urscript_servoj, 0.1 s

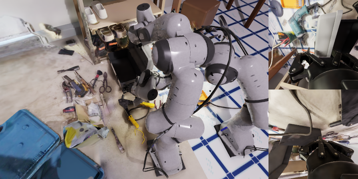R joints 54 43 0 -99 -115 155 134, 471 371 66, 72 35 -60, -43 90 0, 0. L joints -21 11 19 -114 -18 134 0, 636 172 256, 18 -17 -97, -12 97 -19, 89. Camera -261 474 1056, 57 -13 -81, -23 -97 0
servoj([0.9440, 0.7505, 0.0021, -1.7196, -2.0035, 2.7046, 2.3317]) # right
rq_move(255) # right
servoj([-0.3594, 0.1923, 0.3317, -1.9849, -0.3150, 2.3375, -0.0053]) # left
rq_move(1) # left

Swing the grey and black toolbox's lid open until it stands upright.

servoj([0.9298, 0.7652, -0.0152, -1.6829, -1.9986, 2.6960, 2.3126]) # right
rq_move(254) # right
servoj([-0.3570, 0.2027, 0.3323, -1.9702, -0.3152, 2.3305, -0.0052]) # left
